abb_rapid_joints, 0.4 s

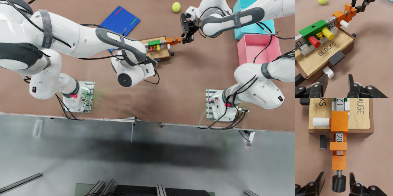R joints -49 25 80 -141 -26 146 -53, 395 -213 124, -5 22 -97, 97 24 1, 47. L joints -92 4 14 -142 81 153 -122, 167 4 141, 58 -34 -74, -50 -87 0, 40. Camera -246 9 1035, 22 1 -98, 6 -100 0
T_ROB_R: MoveAbsJ [-49.5,25.2,80.0,-140.6,-25.6,146.4,-53.4], vmax, fine, tool0;
T_ROB_R: g_MoveTo 46.9;
T_ROB_L: MoveAbsJ [-91.7,3.7,14.0,-142.3,80.8,152.6,-121.7], vmax, fine, tool0;
T_ROB_L: g_MoveTo 39.7;

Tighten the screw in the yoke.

T_ROB_R: MoveAbsJ [-50.6,25.1,80.0,-140.9,-25.9,146.3,-53.9], vmax, fine, tool0;
T_ROB_R: g_MoveTo 46.3;
T_ROB_L: g_MoveTo 40.4;
